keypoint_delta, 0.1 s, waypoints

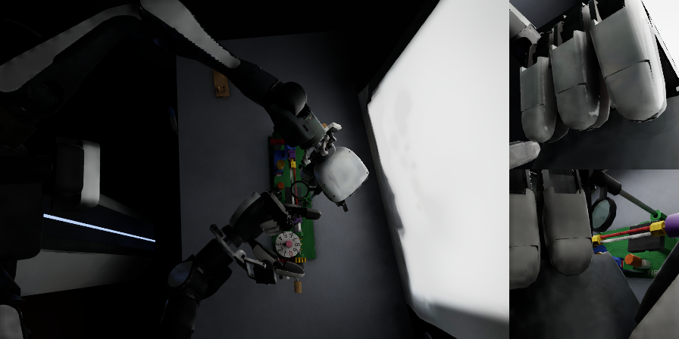R 99 579 36, 93 22 -31, -31 -1 -95, 89, tips 27 131 70, 32 14 79, 22 72 5, 35 72 -11, 51 70 -24. L 153 665 160, -35 85 -39, 74 -1 -67, 15, tips 37 -92 70, 37 -49 71, 19 -71 12, 34 -70 -2, 41 -78 -26. Camera 866, 0 96 29, 100 0 0

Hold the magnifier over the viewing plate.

R502501498501499506499497496t500499500i500501500 L499503502488499509510498488t500500500i500500500
